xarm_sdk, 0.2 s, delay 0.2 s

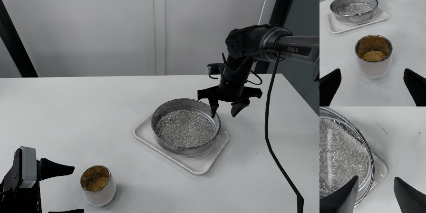R 438 -202 93, 9 -1 -100, 1 -100 1, 51. L 217 171 65, 42 -75 -51, -88 -46 -5, 100. Camera -1 -31 488, 76 2 -65, 1 -100 -2
right.set_servo_cartesian([437.8, -201.6, 92.5, 179.6, -5.3, 0.7])
right.set_gripper_position(438)
left.set_servo_cartesian([216.9, 171.4, 65.3, -174.4, -59.3, -67.2])
left.set_gripper_position(850)

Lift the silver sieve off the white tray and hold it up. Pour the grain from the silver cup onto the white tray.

right.set_servo_cartesian([437.6, -199.8, 91.7, 179.7, -4.9, 1.0])
right.set_gripper_position(427)
left.set_servo_cartesian([216.3, 166.1, 65.3, -181.3, -62.4, -62.7])
